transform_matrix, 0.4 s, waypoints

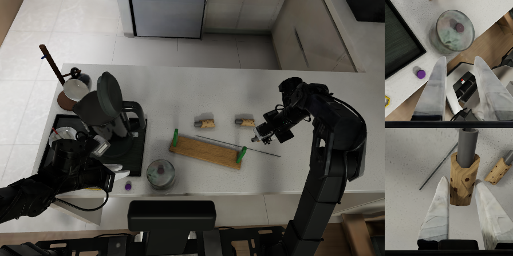R 376 -329 143, 7 16 -99, 88 45 13, 26. L 229 134 190, 38 -67 -64, -58 -71 40, 28. Camera -5 -3 871, 48 -9 -87, -2 -100 9
right matrix: -0.463 0.884 0.067 0.376 0.880 0.449 0.157 -0.329 0.108 0.132 -0.985 0.143; gripper: 0.026
left matrix: 0.725 -0.576 0.377 0.229 -0.216 -0.711 -0.669 0.134 0.653 0.404 -0.640 0.190; gripper: 0.028

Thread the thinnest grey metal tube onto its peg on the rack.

right matrix: -0.464 0.883 0.066 0.356 0.878 0.450 0.163 -0.282 0.114 0.134 -0.984 0.164; gripper: 0.024
left matrix: 0.765 -0.530 0.366 0.230 -0.150 -0.700 -0.698 0.123 0.626 0.479 -0.615 0.188
